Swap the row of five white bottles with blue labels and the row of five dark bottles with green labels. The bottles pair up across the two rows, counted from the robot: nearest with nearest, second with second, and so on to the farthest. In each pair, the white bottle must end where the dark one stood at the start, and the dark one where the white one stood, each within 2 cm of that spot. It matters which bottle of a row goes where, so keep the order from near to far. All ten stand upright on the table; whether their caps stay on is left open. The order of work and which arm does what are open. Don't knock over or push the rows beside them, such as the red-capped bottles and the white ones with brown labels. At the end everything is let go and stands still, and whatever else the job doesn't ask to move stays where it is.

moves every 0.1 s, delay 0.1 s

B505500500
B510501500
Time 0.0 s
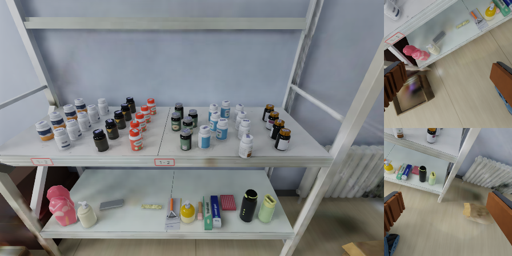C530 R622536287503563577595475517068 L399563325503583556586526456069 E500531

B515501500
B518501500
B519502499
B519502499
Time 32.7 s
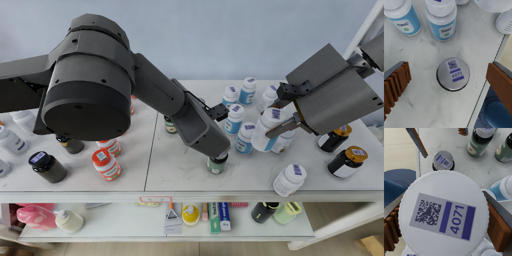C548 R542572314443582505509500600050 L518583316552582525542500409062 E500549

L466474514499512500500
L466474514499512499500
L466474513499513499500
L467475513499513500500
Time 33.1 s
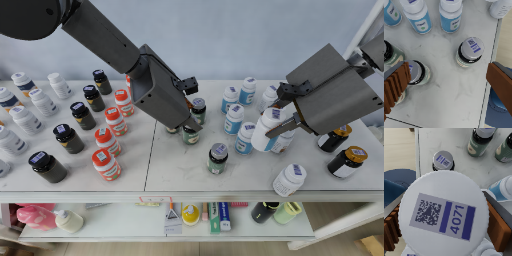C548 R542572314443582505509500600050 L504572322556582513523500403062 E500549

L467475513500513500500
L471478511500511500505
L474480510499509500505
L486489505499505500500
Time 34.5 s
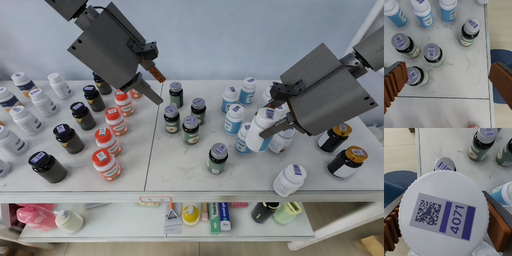C548 R538571313443582505510500600050 L488561329557582501502500400067 E500549

R486498499
R486498499500501500490
R486498498
R486498498500501500490
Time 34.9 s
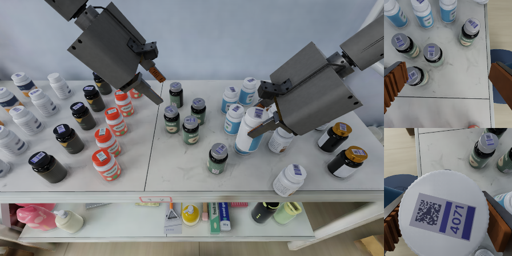C548 R532570313443582506512501599050 L488561329557582501502500400067 E500549

R487498499500502500490
R487499499
R486499498501502500490
R486499498
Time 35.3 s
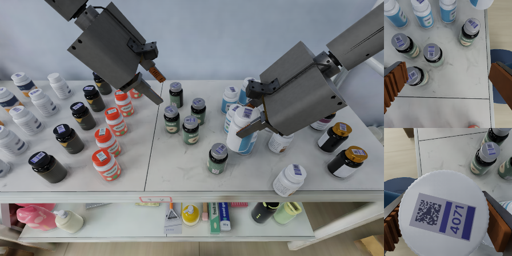C548 R527570313443582508515501599050 L488561329557582501502500400067 E500549

R487499499
R486500499500501500490
R486501499500502500490
R486501498
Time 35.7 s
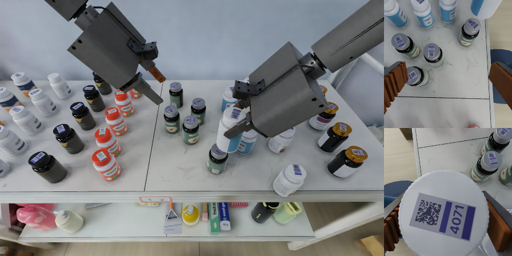C548 R520570312444582510518501598050 L488561329557582501502500400067 E500549

R486501499500502500490
R486502499
R487502499
R487503498500501500490
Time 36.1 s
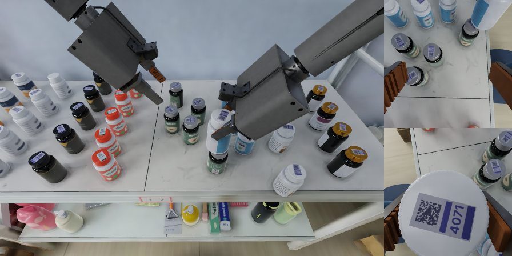C548 R515570312444582511519500598050 L488561329557582501502500400067 E500549

R487504498500502500490
R487505499
R487506499500501500490
R488507498
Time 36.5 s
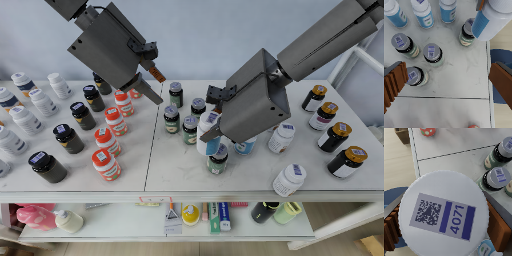C548 R510572311444582512522500598050 L488561329557582501502500400067 E500549

R489508498500501500490
R490509499500502500490
R490509499
R491510499
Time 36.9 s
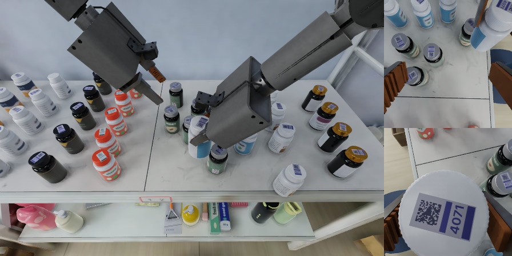C548 R506575311444582514524500597050 L488561329557582501502500400067 E500549

R492512499500501500490
R493512500
R494512499
R496513499
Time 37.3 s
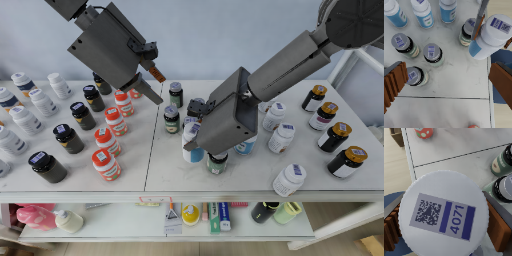C548 R502581311444582514526500597050 L488561329557582501502500400067 E500549

R496514499
R497513500
R498513500500501500490
R499514500
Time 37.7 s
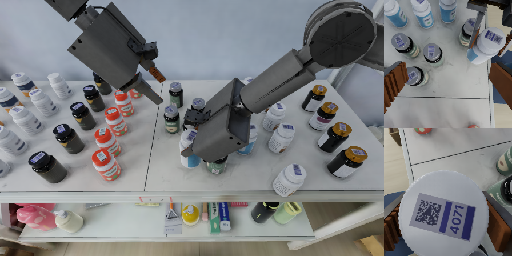C548 R501586311444582515526500597050 L488561329557582501502500400067 E500549

R499514500
R499513500
R500514499
R500514499
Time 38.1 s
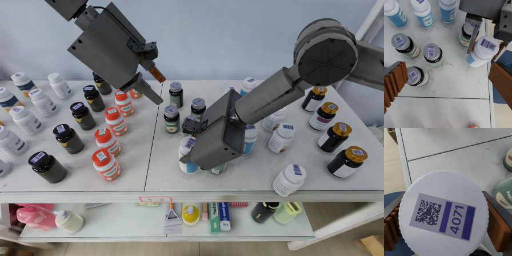C548 R500592311444582515526500597050 L488561329557582501502500400067 E500549

R500513500
R500513500
R500513500
R500510500
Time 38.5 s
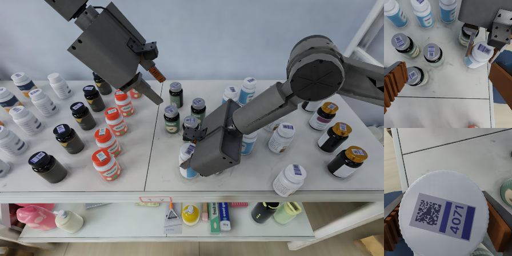C548 R500597311444582515526500597050 L488561329557582501502500400067 E500549

R500507500
R500503500500500500514
R500501501500500500513
hold
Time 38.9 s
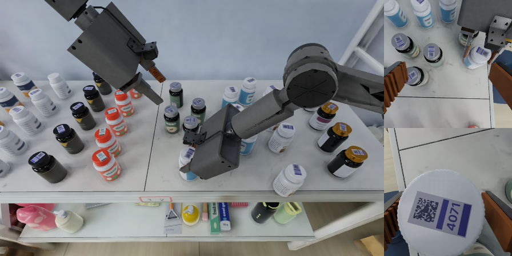C548 R500599311444582515526500597060 L488561329557582501502500400067 E500549

hold
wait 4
R500491500
R500481499
R500469500
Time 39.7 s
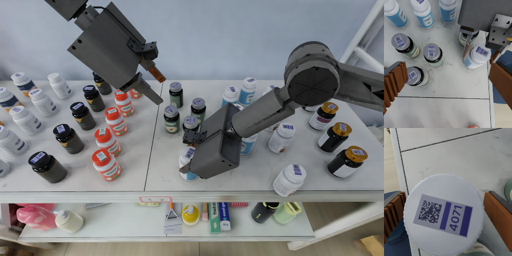C548 R500597310444582514526501597063 L488561329557582501502500400067 E500549

R500462500
R500471500
R500483500
R500493500
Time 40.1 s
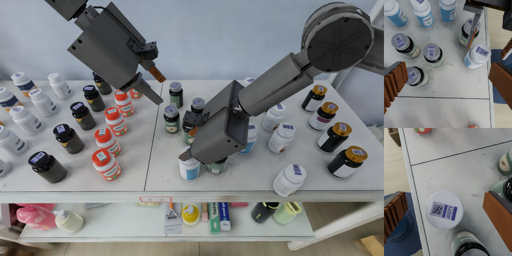C548 R501585311444582515526500597063 L488561329557582501502500400067 E500549

R500498500
hold
hold
R505500503500501499500 L503504503500496499500
R510500505 L506508505500492498500
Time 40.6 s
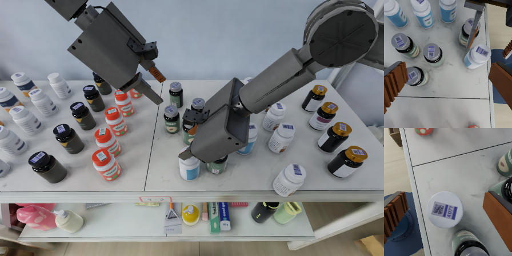C548 R501584311445582515526500597063 L489561329558582502503500400067 E500549

R512500506500502500500 L507509505501490497500
R512500507500503500500 L507510505501490498500
R512500506500503500500 L506510506501490498500
R513500506 L506510505501490498500
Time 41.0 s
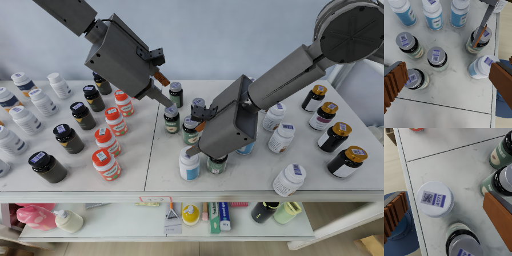C548 R505584313445582516529500596063 L492565331559580511518500402067 E500549

R513500507500502500500 L506510505501490498500
R513501507500503500500 L507510506501490498500
R513501506500503500500 L507510506501490498500
R513500506500503500500 L506510505501490498500
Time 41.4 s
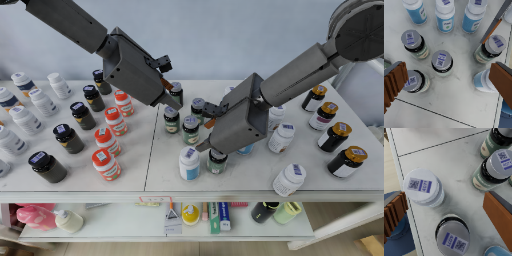C548 R511584316446582518532500595063 L495569333559578521533500406067 E500549

R512500506 L506510505501490498500
R512500507500502500500 L507510505501490498500
R513501507500503500500 L507510505502490499500
R513501506 L506510505502491499500
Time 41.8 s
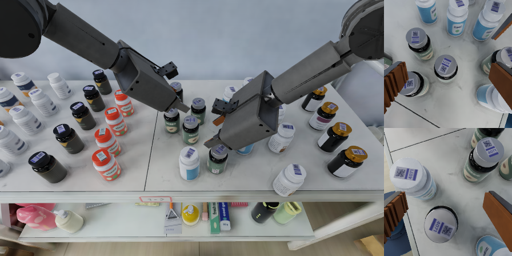C548 R516584319447582520536500593063 L498574336557575532550499413067 E500549

R513500506500503501500 L507511505502491498500
R513500506500503501500 L507511505502490498500
R513501506500502500500 L507510505502490499500
R513501506500502500500 L507510505501490499500
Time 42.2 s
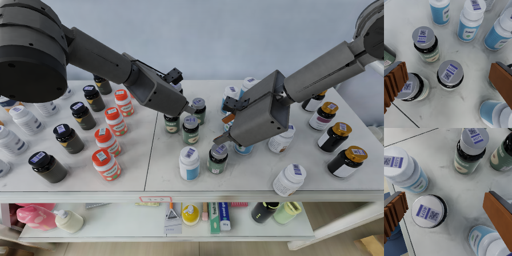C548 R521584321447582522539500592063 L500577338554573541561499421067 E500549

R512500506500503500500 L507510505501491499500
R512500507 L507510505502491499500
R513500507500502500500 L508511505502490499500
R513500506500503500500 L508511504502490499500
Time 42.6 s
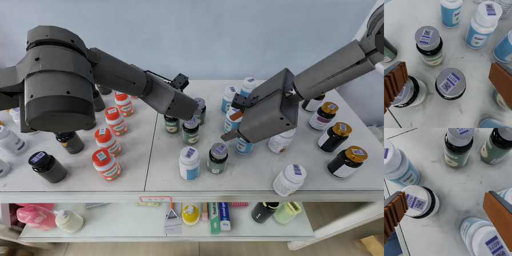C548 R526584323448582524541500591063 L503582340549571550572499431067 E500549

R508500504 L504506502502495500500
R507501503 L501502500
R509501504500502500500
R508500504
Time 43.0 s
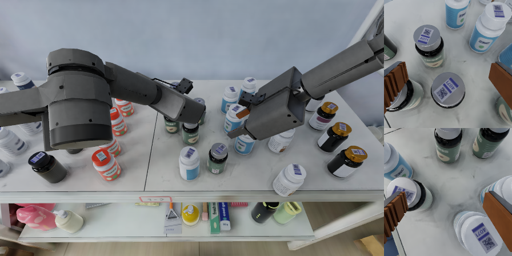C548 R530585325448582525544500590063 L505584341546570554577500436067 E500549

R507500504
R508500504500502500500
R508500504
R505500503
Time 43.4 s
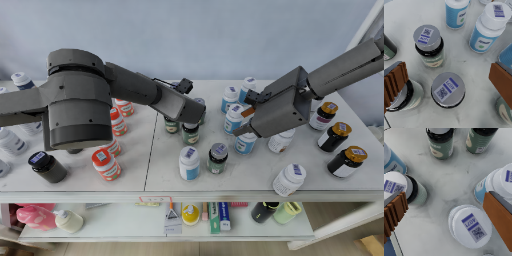C548 R533585327449582526546500589063 L505584341546570554577500436067 E500549

R504500502500501500504
R505500502
R506500503
R505501503500501500500
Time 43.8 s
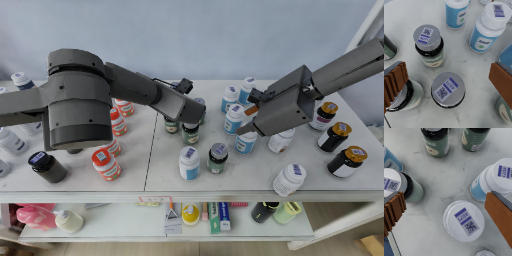C548 R535585328449582527547500589066 L505584341546570554577500436067 E500549

R504501502
R504500501
R504500502500501500500
R503500502
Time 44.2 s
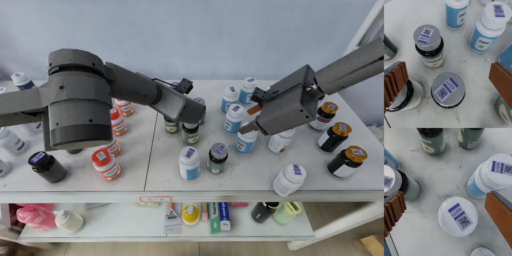C548 R537585329450582528547500588066 L505584341546570554577500436067 E500549

R503500501
R503500501
R503500501500501500500
R502500501
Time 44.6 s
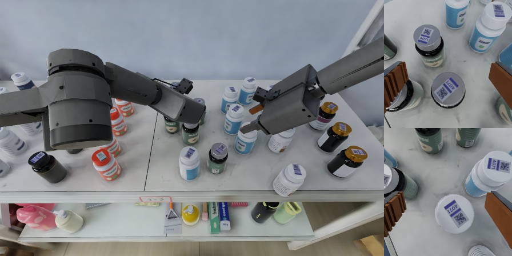C548 R538585329450582528548500588066 L505584341546570554577500436067 E500549

R502500501
R502500501
R502500501
R502500501
